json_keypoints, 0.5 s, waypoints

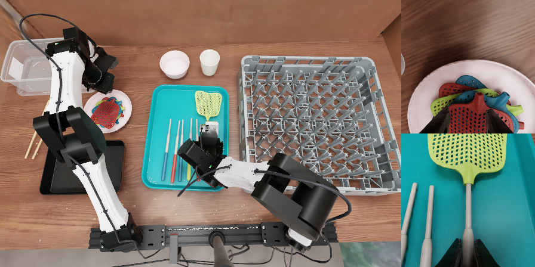R 329 9 29, 77 -5 -64, -7 -100 -2, 9. L 504 371 90, 16 1 -99, -35 -93 -6, 30. Camera 70 35 793, 33 0 -94, -2 -100 -1
{"right": {"points": [237.2, 13.9, 105.3, 330.3, 22.7, 28.8, 328.2, -5.7, 28.3]}, "left": {"points": [484.9, 369.7, 208.2, 495.1, 347.4, 88.1, 512.7, 394.1, 91.3]}}

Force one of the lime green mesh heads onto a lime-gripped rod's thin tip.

{"right": {"points": [237.3, 11.6, 98.7, 331.6, 24.4, 22.5, 327.8, -19.2, 23.1]}, "left": {"points": [484.8, 370.0, 208.2, 495.2, 347.5, 88.1, 512.7, 394.1, 91.3]}}
